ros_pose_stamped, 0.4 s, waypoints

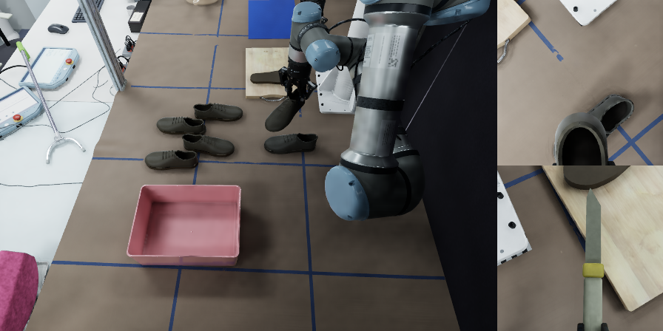R 158 -269 102, 12 23 -97, 88 -47 0, 18. L 258 275 222, 0 0 -100, -76 65 0, 45. Camera 382 1123 1031, 2 -57 -82, -100 -3 -1
right_pose: {position: {x: 0.1579, y: -0.2688, z: 0.1020}, orientation: {x: -0.849, y: -0.512, z: -0.110, w: 0.067}}
right_gripper: {position: 0.0177}
left_pose: {position: {x: 0.2584, y: 0.2753, z: 0.2224}, orientation: {x: 0.421, y: -0.907, z: 0.001, w: 0.001}}
left_gripper: {position: 0.0448}

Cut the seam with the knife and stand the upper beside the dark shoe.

right_pose: {position: {x: 0.1579, y: -0.2686, z: 0.1021}, orientation: {x: -0.850, y: -0.511, z: -0.110, w: 0.067}}
right_gripper: {position: 0.0003}
left_pose: {position: {x: 0.2335, y: 0.3473, z: 0.1313}, orientation: {x: 0.165, y: -0.986, z: 0.001, w: 0.001}}
left_gripper: {position: 0.0048}
